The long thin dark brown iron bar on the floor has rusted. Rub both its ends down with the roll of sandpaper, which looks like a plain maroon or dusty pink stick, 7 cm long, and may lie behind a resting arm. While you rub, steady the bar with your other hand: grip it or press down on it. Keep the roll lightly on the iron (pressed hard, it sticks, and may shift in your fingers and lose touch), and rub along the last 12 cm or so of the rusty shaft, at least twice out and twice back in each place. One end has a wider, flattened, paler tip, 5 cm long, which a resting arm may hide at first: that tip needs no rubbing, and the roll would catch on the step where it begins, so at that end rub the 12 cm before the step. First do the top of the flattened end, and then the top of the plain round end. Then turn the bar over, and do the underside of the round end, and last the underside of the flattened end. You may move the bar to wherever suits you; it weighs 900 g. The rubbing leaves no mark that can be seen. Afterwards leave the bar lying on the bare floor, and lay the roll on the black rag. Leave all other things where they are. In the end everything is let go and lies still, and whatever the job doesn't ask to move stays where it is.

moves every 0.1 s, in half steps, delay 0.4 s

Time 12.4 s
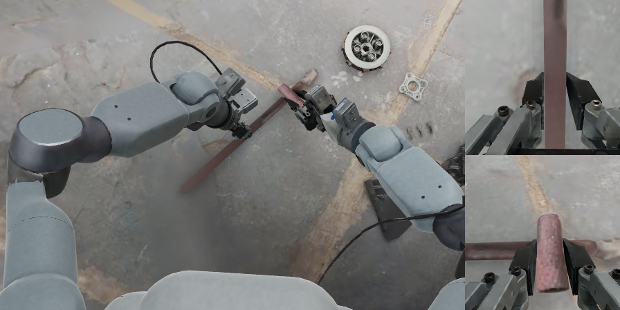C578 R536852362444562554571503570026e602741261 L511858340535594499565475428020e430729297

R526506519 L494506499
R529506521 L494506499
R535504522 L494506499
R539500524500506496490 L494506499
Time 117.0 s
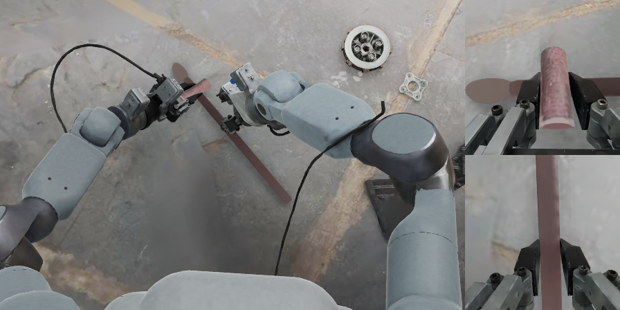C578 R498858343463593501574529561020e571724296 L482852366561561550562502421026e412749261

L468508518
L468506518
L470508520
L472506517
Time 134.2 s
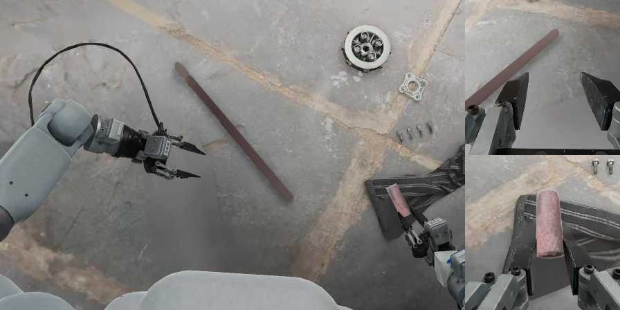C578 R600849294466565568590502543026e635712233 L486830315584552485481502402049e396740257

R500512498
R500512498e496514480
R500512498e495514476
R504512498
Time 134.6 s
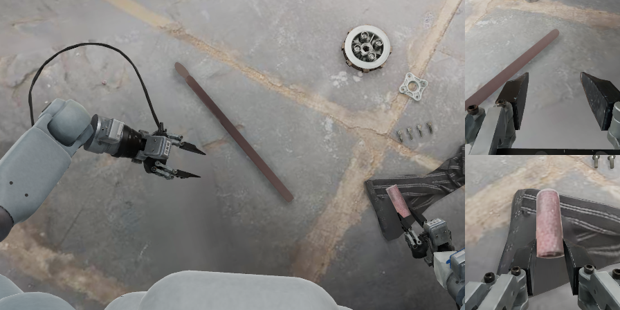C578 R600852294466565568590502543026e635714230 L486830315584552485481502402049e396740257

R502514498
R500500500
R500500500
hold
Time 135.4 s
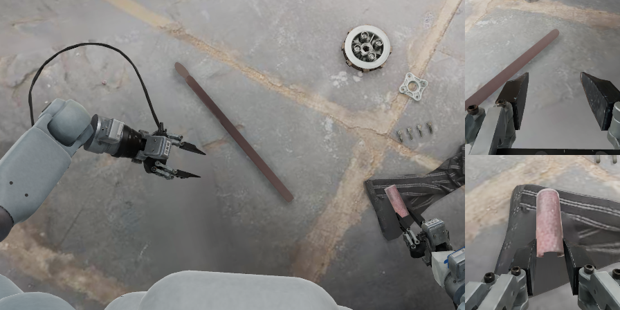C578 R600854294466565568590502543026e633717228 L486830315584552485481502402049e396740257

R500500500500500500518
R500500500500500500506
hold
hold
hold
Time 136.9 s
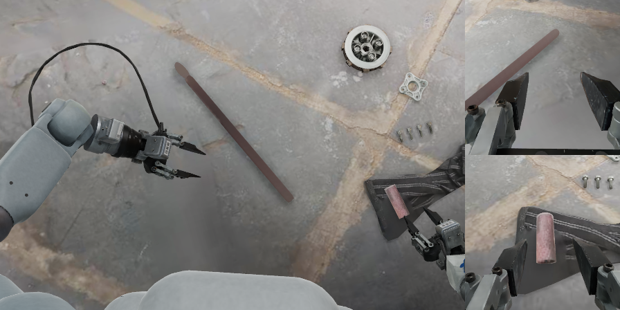C578 R602837291466565568590501543046e640701223 L486830315584552485481502402049e396740257

hold
hold
hold
hold
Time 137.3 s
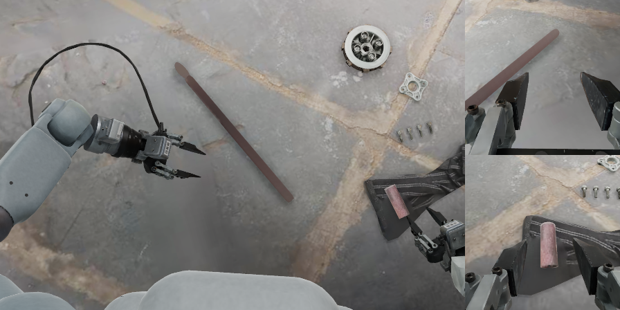C578 R602832291466565568590502543046e641696221 L486830315584552485481502402049e396740257

hold
hold
hold
hold
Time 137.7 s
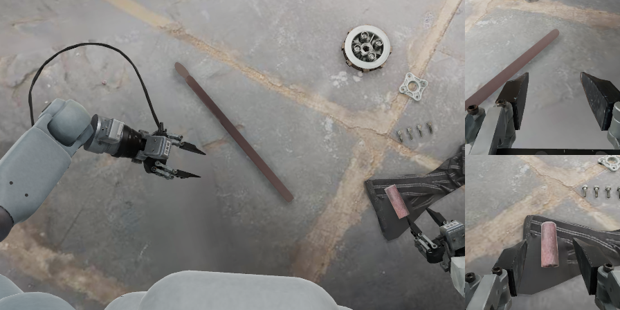C578 R601832290466565568590502543046e641696221 L486830315584552485481502402049e396740257

hold
hold
hold
hold
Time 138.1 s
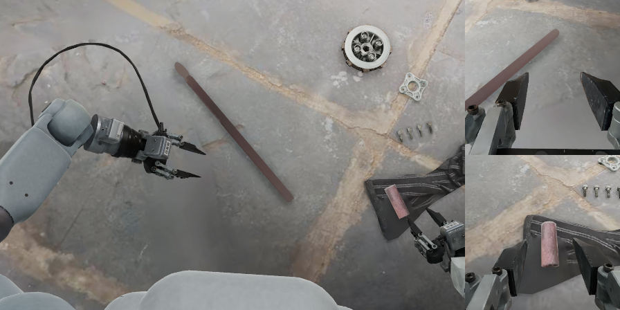C578 R601832290466565568590502543046e641696221 L486830315584552485481502402049e396740257

hold
hold
hold
hold
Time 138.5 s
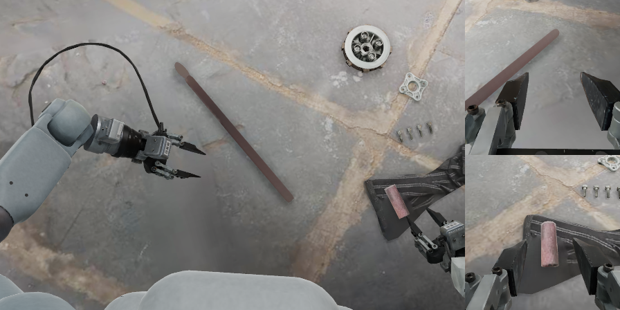C578 R602832290466565568590502543046e641696221 L486830315584552485481502402049e396740257

done
